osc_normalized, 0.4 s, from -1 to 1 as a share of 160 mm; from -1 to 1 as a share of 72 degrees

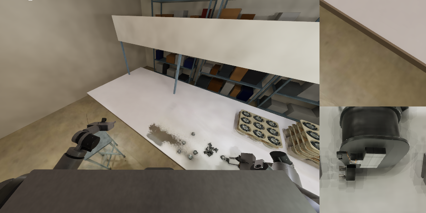R 269 -606 28, 33 46 -82, 82 -58 0, 48. L 508 421 244, 75 -1 -66, -1 -100 1, 78. Base. Camera 80 -1 890, 69 0 -72, 0 -100 1

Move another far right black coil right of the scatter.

[0.040, 0.042, -0.040, 0.002, -0.006, -0.001, -0.21, 0.000, 0.000, 0.000, 0.000, 0.000, 0.000, -0.97, 0.000, 0.000, 0.000]
